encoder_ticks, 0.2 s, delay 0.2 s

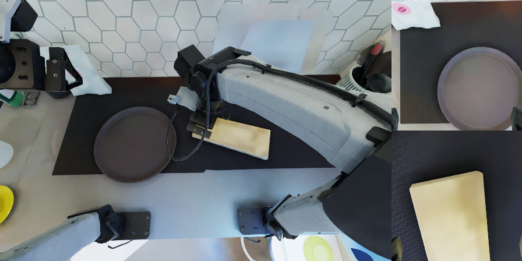R joints 35 100 77 -59 7 -31, 298 -45 97, 19 -2 -98, 89 -41 18, 98. L joints 12 77 99 -84 5 11, 278 270 301, 46 1 -89, -1 -100 -2, 98. Camera 54 1 549, 40 -2 -92, -3 -100 1
2451,3186,2928,1376,2129,1694,98,2183,2929,3169,1094,2105,2176,98

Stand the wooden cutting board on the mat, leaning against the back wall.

2460,3218,2901,1408,2138,1654,98,2183,2929,3169,1094,2105,2176,98
